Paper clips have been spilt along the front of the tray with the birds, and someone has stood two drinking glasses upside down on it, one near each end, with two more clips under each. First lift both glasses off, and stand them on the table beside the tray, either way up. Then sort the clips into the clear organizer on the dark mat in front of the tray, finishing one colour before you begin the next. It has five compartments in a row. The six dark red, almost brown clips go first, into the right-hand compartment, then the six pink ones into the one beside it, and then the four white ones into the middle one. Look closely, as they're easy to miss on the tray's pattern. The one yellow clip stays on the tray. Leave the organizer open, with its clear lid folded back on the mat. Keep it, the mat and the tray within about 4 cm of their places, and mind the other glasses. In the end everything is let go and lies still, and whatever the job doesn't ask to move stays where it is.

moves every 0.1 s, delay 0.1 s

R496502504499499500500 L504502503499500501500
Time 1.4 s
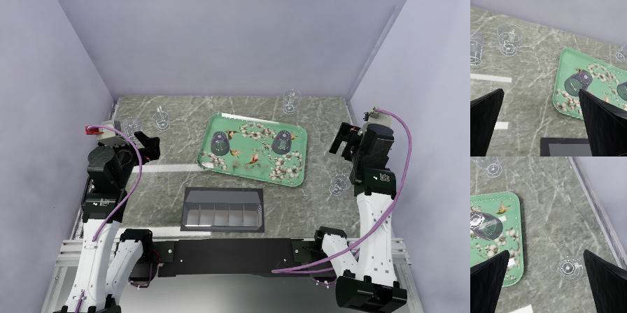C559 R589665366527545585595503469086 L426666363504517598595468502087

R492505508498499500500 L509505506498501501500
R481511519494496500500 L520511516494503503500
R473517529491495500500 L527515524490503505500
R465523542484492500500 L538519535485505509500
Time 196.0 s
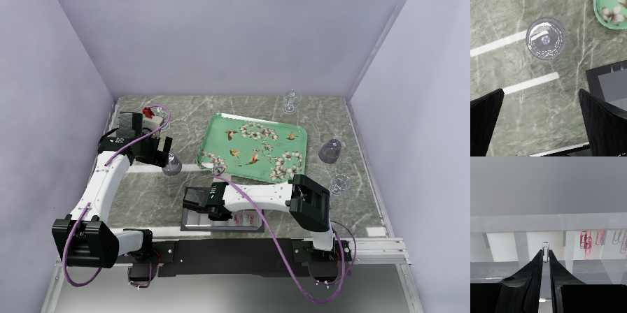C559 R485724325503592539600497498006 L425698365512583555596504473087

R500499500500500500512
R500494500500500500509
R500489500
R499475500
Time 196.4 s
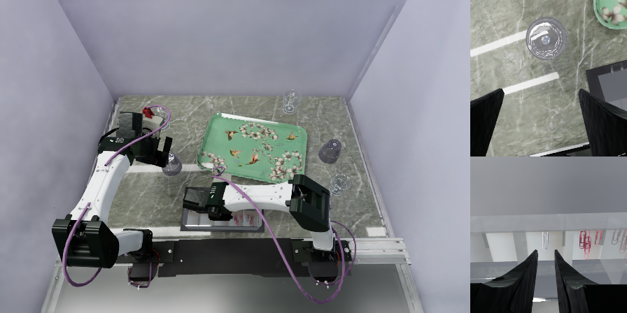C559 R485724325504592539600496498018 L425698365512583555596504473087

R498462501
R502459506500502501500
R510463510500503500500
R522479519499507498500
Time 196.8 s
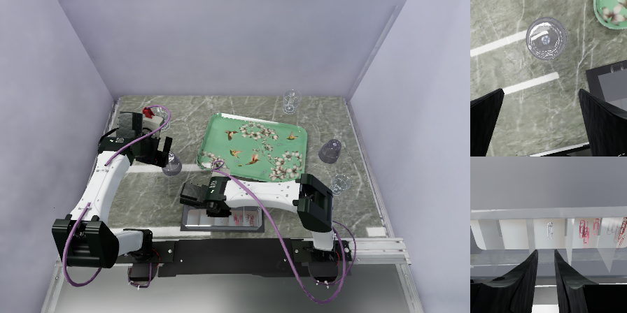C559 R483714326502592540600499498018 L425698365512583555596504473087

R531491528499510497500
R540502539499515497500
R547511546499520498500
R553518550499524498500
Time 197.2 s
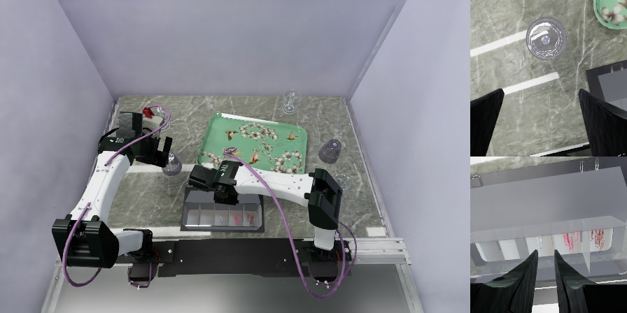C559 R493709336507592539599499484018 L425698365512583555596504473087

R551520553499527499500
R546520553500528500500
R542519552501528501500
R539519547501526501500
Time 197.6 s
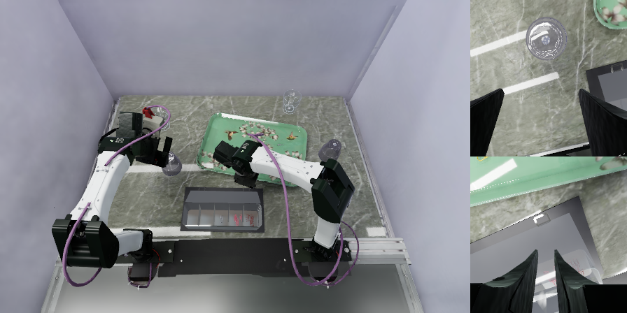C559 R511713354521592534590496456018 L425698365512583555596504473087

R537522544501523500500
R533525539500519499500
R529529535499516499500
R523532529498511498500
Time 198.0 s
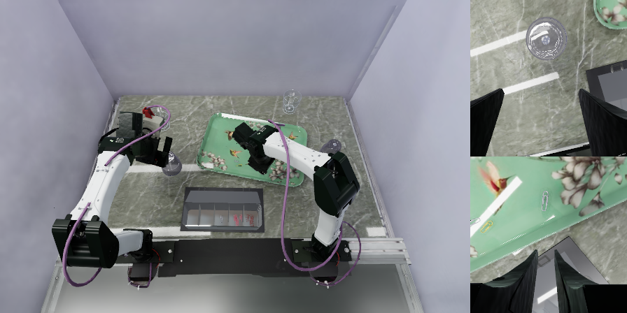C559 R524715368527592529576499435018 L425698365512583555596504473087

R517534525499509499500
R509536516499504499500
R503537509
R500533503
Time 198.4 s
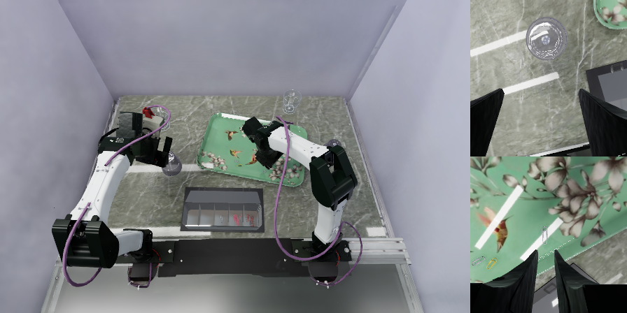C559 R531721375530592526569499427018 L425698365512583555596504473087

R498528502
R498522502
R499519501
R500518499498499498500
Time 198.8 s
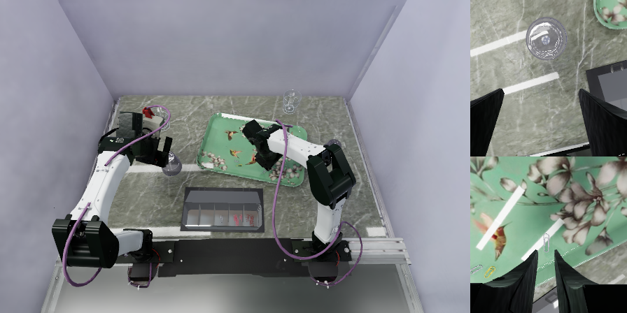C559 R531725376529592527569500427018 L425698365512583555596504473087

R501518498497499498500
R501517497497499498500
R501517498497499498500
R501515497497499498500
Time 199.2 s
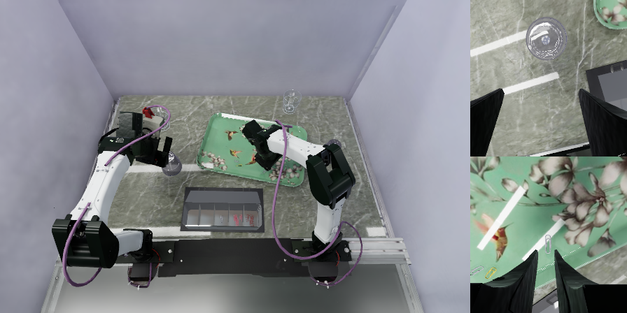C559 R531726377529592527569500427018 L425698365512583555596504473087

R500509498
R499503500
hold
hold
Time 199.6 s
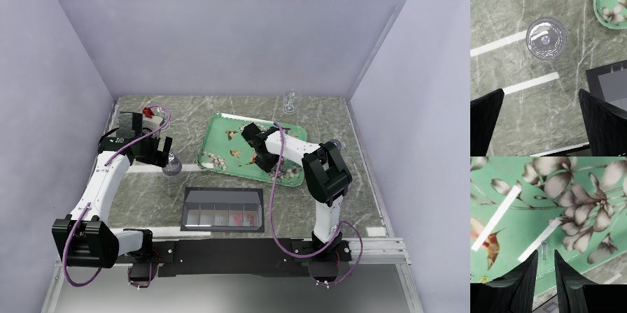C559 R531729376531592525569497428018 L425698365512583555596504473087

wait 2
R498499499
R497500498
R497501498
R497503498
R497505499
R498507499
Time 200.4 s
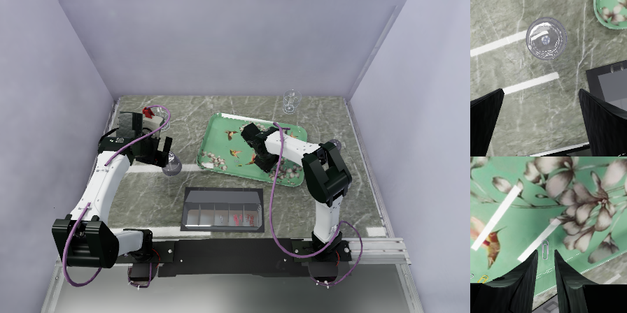C559 R531729376530592526569497428018 L425698365512583555596504473087

R499508499
R499508498
R499506498
R499505498
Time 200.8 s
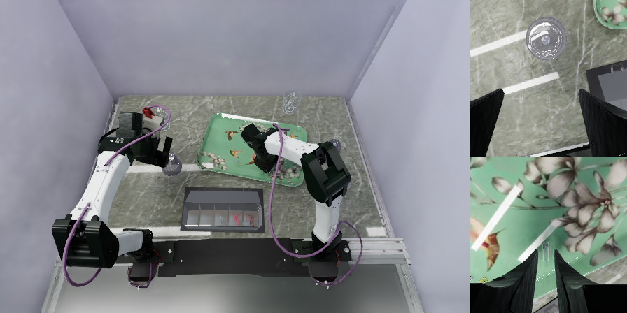C559 R530731376530592526569497428018 L425698365512583555596504473087

R499504498
R499503498
R499503498
R499503498
R499503498
R500502499
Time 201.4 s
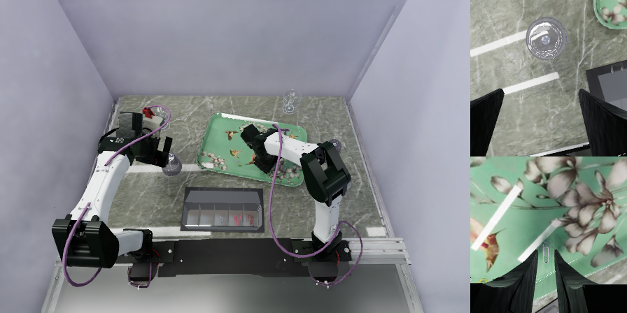C559 R530731376530592526570497428018 L425698365512583555596504473087

hold
hold
R500501499500501500488
R500501499500501500488
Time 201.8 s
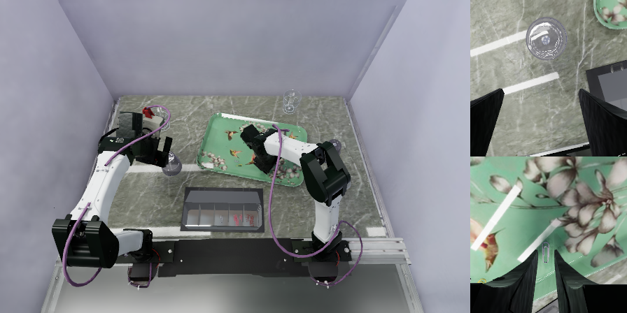C559 R530731376530592526570497428016 L425698365512583555596504473087

R500501499500501500492
hold
hold
hold
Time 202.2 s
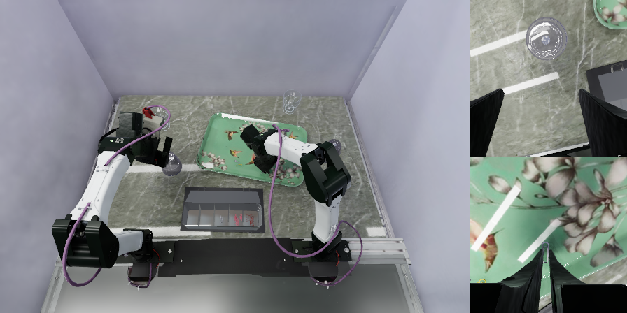C559 R530731376531592525569497428006 L425698365512583555596504473087

R500501500500500500505
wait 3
R500494500
R500487500
R498473499500497500500
R497459500500495500500
R490450496501492500500
R486446493501489501500
R477450481501485501500
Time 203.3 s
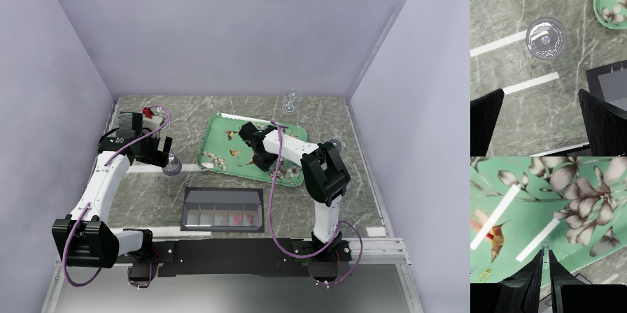C559 R528727375530592526571496430006 L425698365512583555596504473087

R471455473501482501500
R458460463501476501500
R448462456501470501500
R442462452501467501500
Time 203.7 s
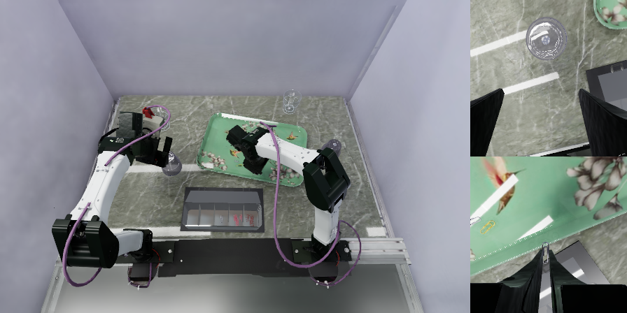C559 R517719366525592530583495444006 L425698365512583555596504473087

R439461451501465502500
R446463451501468502500
R453468450500471502500
R467475449499476500500
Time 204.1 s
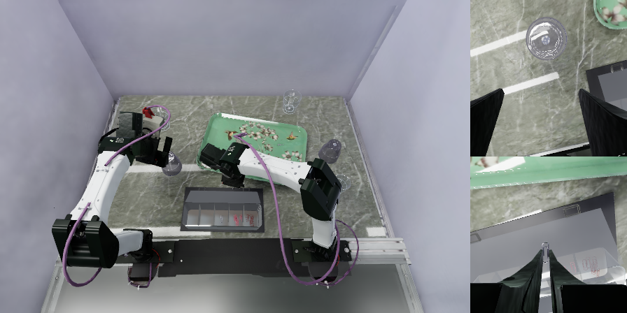C559 R495712349511592539597498476006 L425698365512583555596504473087

R475480448499480499500
R484486453499487499500
R488490458499493499500
R493498469
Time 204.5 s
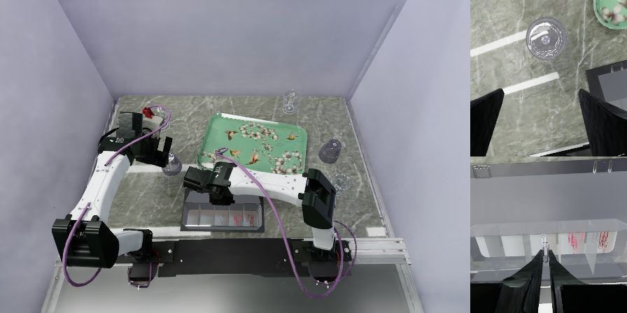C559 R486710332504592540600497497006 L425698365512583555596504473087

R495506479
R498518490
R501530496
R501533501
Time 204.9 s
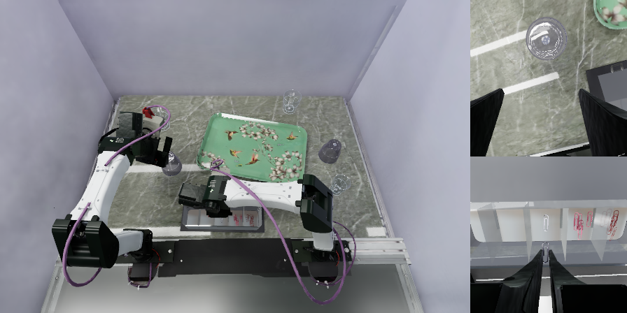C559 R485714324505592539600495499006 L425698365512583555596504473087

R496529503
R492517503501500504500
R491508504501500505500
R492501504501500504500
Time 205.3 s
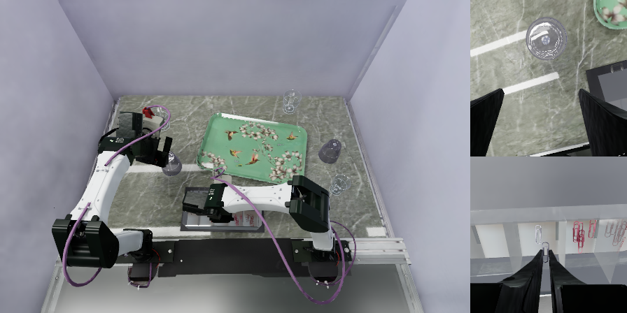C559 R486725323507592538600493498006 L425698365512583555596504473087

R495497503501500503500
R497496503
R499495502
R499495502
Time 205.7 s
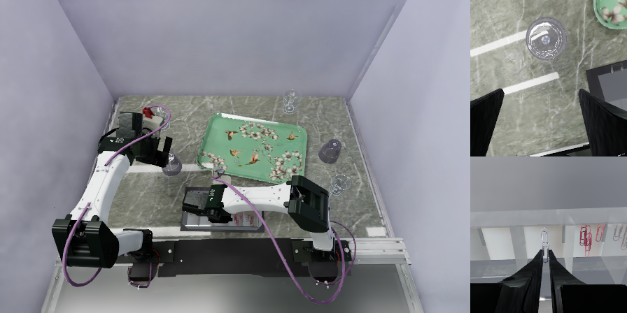C559 R485725324505592539600496498006 L425698365512583555596504473087

R500495502
R500495502
R500495502
R500495502
R500495502
R499495502
R498496502
R498496502
R498496502
R498496502
R498496501
R498496501
R499497500
R500498501
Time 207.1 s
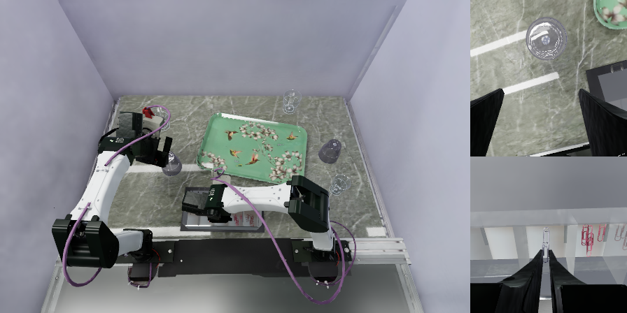C559 R484725324504592539600497498006 L425698365512583555596504473087

hold
hold
hold
hold
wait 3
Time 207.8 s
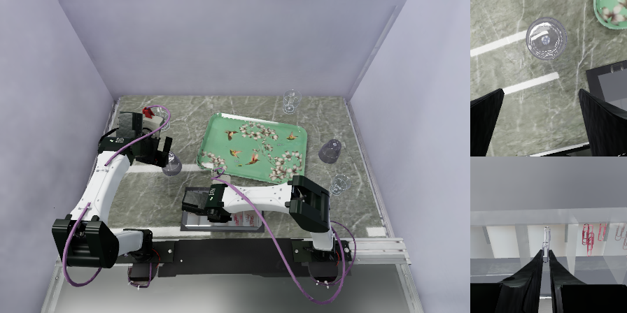C559 R484724324503592539600497498006 L425698365512583555596504473087

hold
R501500500500500500514
R501499500500500500512
R501494500500500500509
R501490500
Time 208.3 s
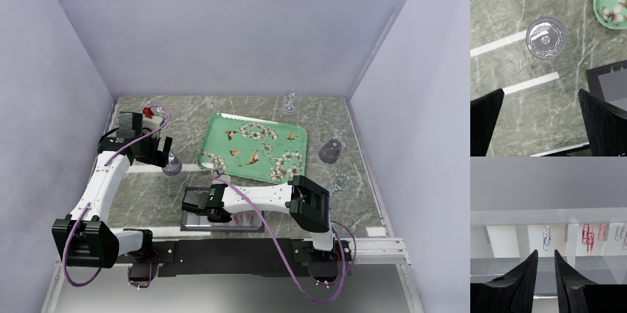C559 R484724324503592539600497498018 L425698365512583555596504473087

R501477500
R500466501
R501463506500498500500
R505466510500496499500
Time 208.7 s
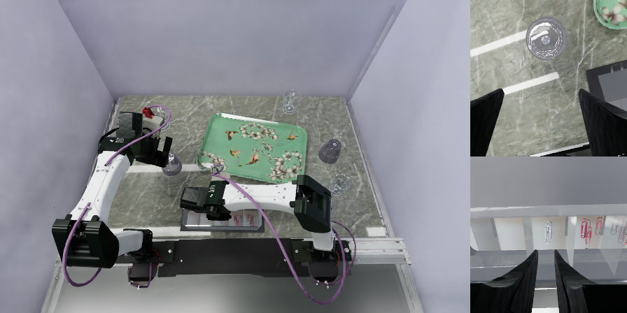C559 R483717324502592539600499498018 L425698365512583555596504473087

R511480521500491497500
R513490529499487496500
R512502541499478496500
R510509548499470498500
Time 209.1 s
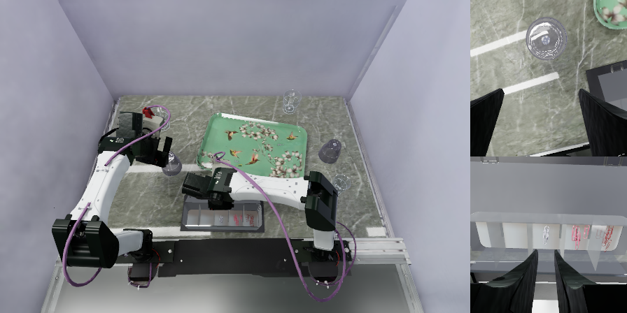C559 R485709331500591541600498505018 L425698365512583555596504473087

R506515553498460499500
R503519555498453500500
R497518556498448502500
R494519555498445503500
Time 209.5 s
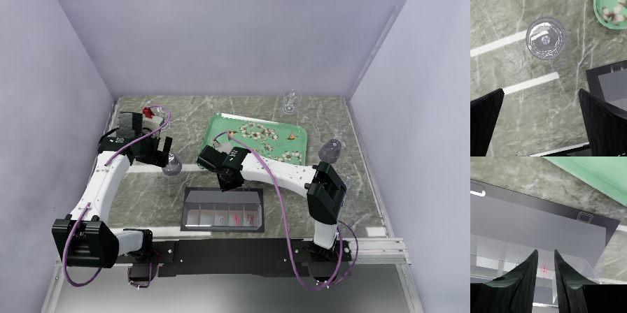C559 R491711349492592538594494533018 L425698365512583555596504473087

R493521552498444503500
R492525550497445503500
R490525548497449503500
R488521546498454505500
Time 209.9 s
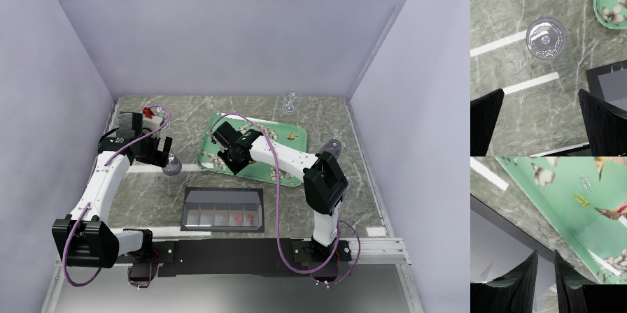C559 R495715365478593529571495570018 L425698365512583555596504473087

R488519541499460505500
R490520536498465505500
R492525527497472504500
R494531520495477503500
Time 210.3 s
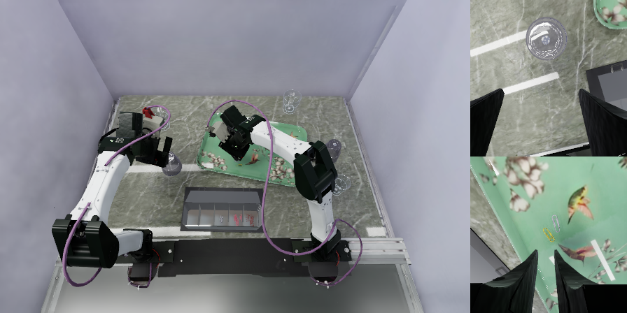C559 R496718380469592522544494589018 L425698365512583555596504473087

R494534508495484503500
R491534501495489503500
R489529497496493504500
R489526497496495505500
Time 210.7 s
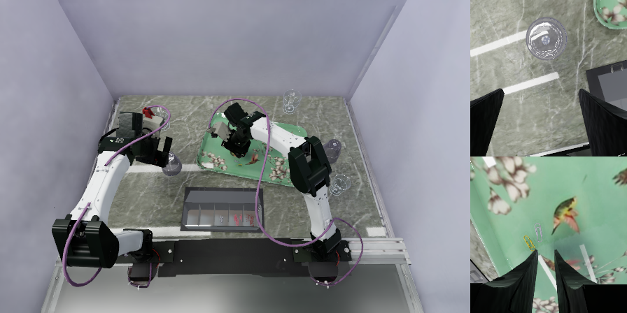C559 R498723385468593517533494594018 L425698365512583555596504473087

R489526496495496505500
R490524495495497504500
R490522495495497504500
R490522495495497504500
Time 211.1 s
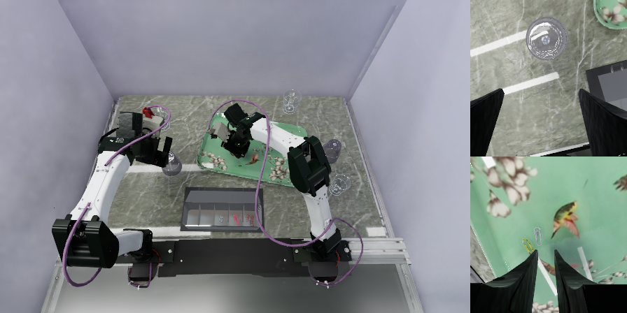C559 R497724385467593517531494595018 L425698365512583555596504473087

R491522495495498504500
R491522495495498504500
R492520494495498503500
R494512496497499502500
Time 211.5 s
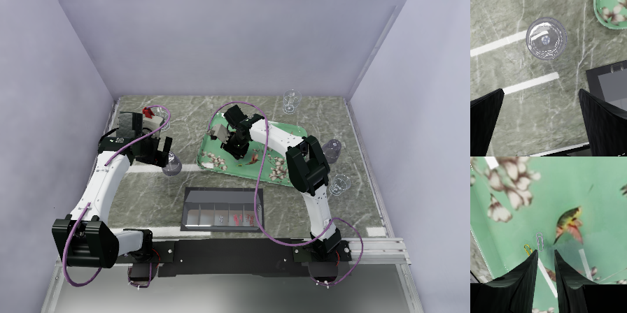C559 R496727384465593514530496595018 L425698365512583555596504473087

R496502499
R497496501
R499496501
R500496500
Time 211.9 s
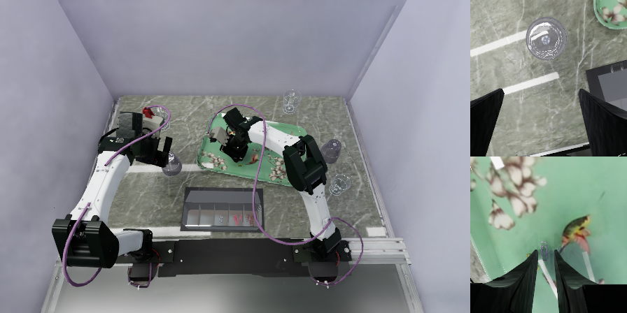C559 R495730383463592512529499596018 L425698365512583555596504473087

R501497500
R501497500
R501497500
R501497500
R501497500
R501497500
R501497500
R501497500
R501497500
R501497500
R501497500
R501498500
R501498500
R500498498500496500500
R498499496500492500500
R498500497500493500500
R498501497500494501500
R497503498500495501500
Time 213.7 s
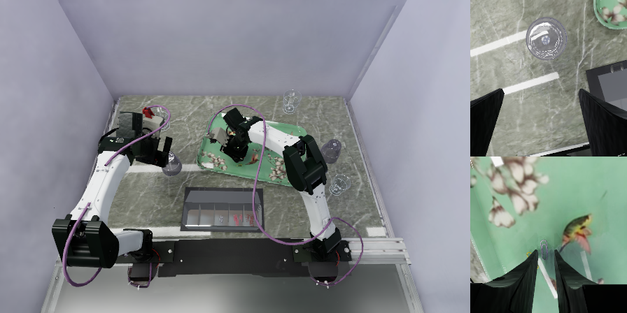C559 R495730383464593511527499596018 L425698365512583555596504473087

R496505498500496501500
R496506498499496501500
R496507498499497501500
R496507498499497501500
